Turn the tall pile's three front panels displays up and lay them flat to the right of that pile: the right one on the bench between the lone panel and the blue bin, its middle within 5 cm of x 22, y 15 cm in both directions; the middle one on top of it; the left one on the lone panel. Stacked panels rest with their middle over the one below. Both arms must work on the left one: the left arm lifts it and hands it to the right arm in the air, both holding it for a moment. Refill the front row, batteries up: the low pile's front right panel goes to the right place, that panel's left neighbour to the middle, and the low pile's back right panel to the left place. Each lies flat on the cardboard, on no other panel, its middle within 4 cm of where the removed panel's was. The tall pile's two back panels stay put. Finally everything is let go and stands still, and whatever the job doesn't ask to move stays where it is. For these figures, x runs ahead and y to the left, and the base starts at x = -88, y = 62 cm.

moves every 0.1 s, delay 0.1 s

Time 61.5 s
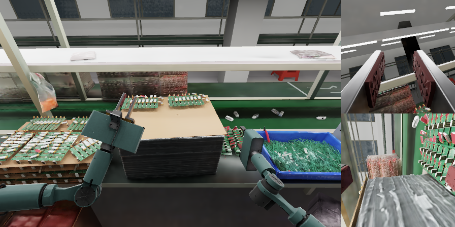C533 R581630398503522597499598478085e612633264 L467560363535442574592535483025e370595298 E500534

L460569512510491539500e455470485
L449571512508491537500e458472481
L439570509505491534500e461475478
L432568505502491532500e463477475
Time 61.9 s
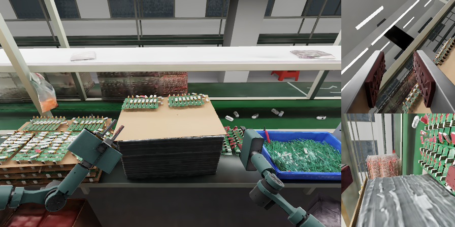C533 R581630398503522597499598478085e612633264 L450589367555458573560580501025e351583291 E500534

L429563501500492529500e467480473
L430558496498493525500e471484473
L433552491497493521500e476488473
L440545488497494518500e480491475
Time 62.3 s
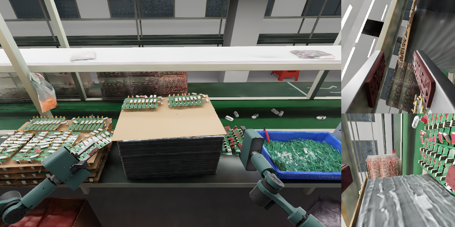C533 R581630398503522597499598478085e612633264 L421616367559483579523597504024e338575281 E500534

L448538486497495515500e484493478
L459530487497496511500e488495482
L471521490497497507500e492497487
L483512494499498504500e495498493
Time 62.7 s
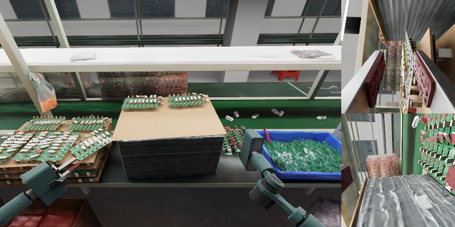C533 R581630398503522597499598478085e612633264 L402631361555498583503600501024e332572273 E500534

L493504498e498500497
hold
hold
hold
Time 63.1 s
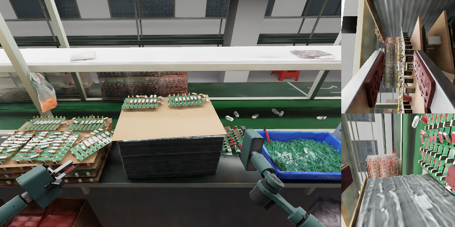C533 R581630398503522597499598478085e612633264 L399632361555499584501600501024e331572272 E500534

hold
L503501505
L506502510
L508502512
L508502511
L508501511
